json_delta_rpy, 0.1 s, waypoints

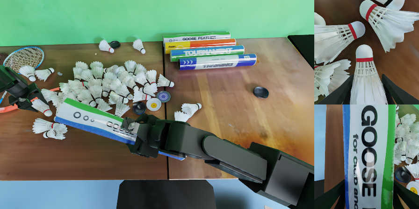R 366 114 149, 27 76 -59, 96 -24 14, 64. L 522 558 45, -15 -18 -97, -71 70 -2, 46. Base. Camera 221 24 562, 52 4 -85, 2 -100 -3

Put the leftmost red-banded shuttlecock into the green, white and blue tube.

{"right": {"position": {"x": -1.1, "y": 0.3, "z": -0.7}, "rotation": {"roll": -0.2, "pitch": 0.4, "yaw": 0.2}, "grip": 0.48}, "left": {"position": {"x": -11.8, "y": -0.4, "z": 58.8}, "rotation": {"roll": 1.5, "pitch": -1.5, "yaw": 4.1}, "grip": 0.44}, "base": {"forward": 0.0, "left": 0.0, "turn_left": -0.1}}
